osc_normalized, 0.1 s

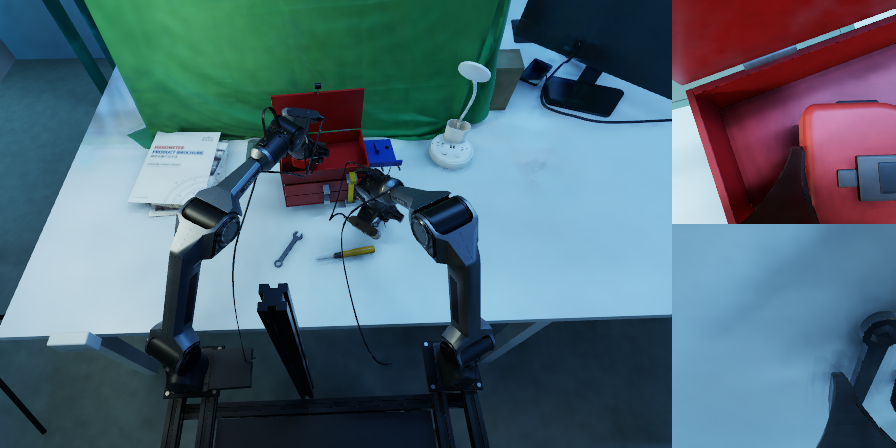R 402 -167 18, 27 -21 -94, 62 79 0, 28. L 512 41 153, 52 -12 -85, -24 -97 -1, 66. Camera -199 -25 914, 54 -1 -84, -2 -100 0

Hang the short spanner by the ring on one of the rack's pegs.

[0.000, -0.004, 0.004, 0.000, 0.000, 0.000, 0.44, -0.001, 0.002, 0.004, 0.000, 0.000, 0.000, 0.50]
